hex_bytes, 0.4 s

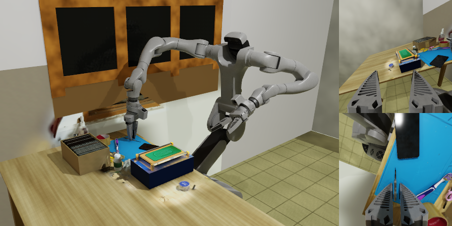R -227 785 1718, -7 100 4, -50 0 -87, 24. L 258 619 1438, -73 37 -58, -51 28 82, 119. Base. Camera 808, 0 34 94, 100 0 0

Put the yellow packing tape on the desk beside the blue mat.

7E87EA80A80C7F0804CBD800800800800800800024800800800
